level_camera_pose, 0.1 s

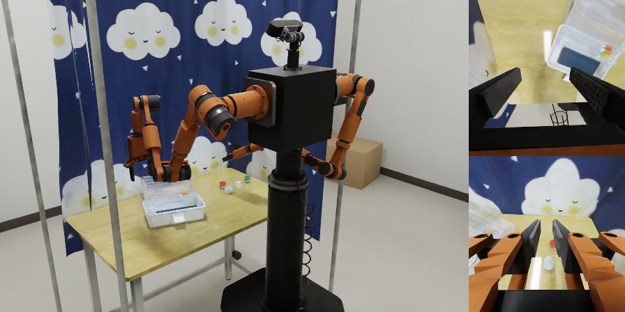R -39 743 1997, -62 50 61, 70 0 71, 19. L -393 693 1626, -2 100 3, 76 -1 65, 73. Camera 935, 0 34 94, 100 0 0
R490686749438550561570500571019 L402673657498600503576499565073

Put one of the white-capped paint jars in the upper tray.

R493697748441550563573500569021 L402673657498600503576500565073
